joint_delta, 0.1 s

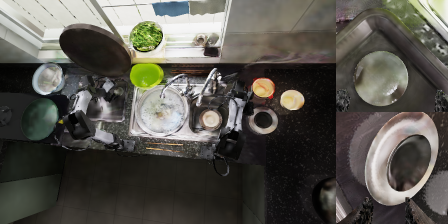R joints -12 90 59 -60 37 -1, 232 -463 97, -13 -59 -80, -15 -78 60, 31. L joints 23 97 62 -43 27 62, 337 368 65, 34 -36 -87, -68 -73 3, 79. Camera -6 -211 1155, 20 19 -96, 9 -98 -17

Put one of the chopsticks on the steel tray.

R500500500500500500499 L406389446377442451499
